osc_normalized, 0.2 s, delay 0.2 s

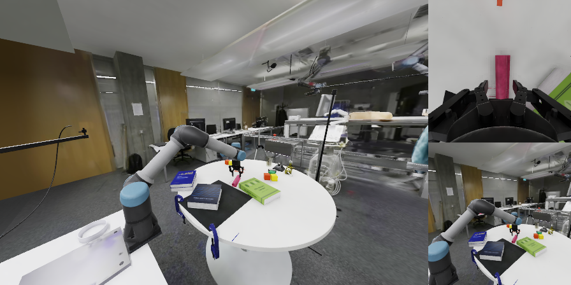R 781 -7 52, 0 0 -100, 37 -93 0, 54. Camera -93 -663 590, 67 71 -20, 72 -69 -5

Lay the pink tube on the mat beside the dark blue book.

[0.000, -0.001, -0.025, 0.000, 0.000, 0.000, -0.28]
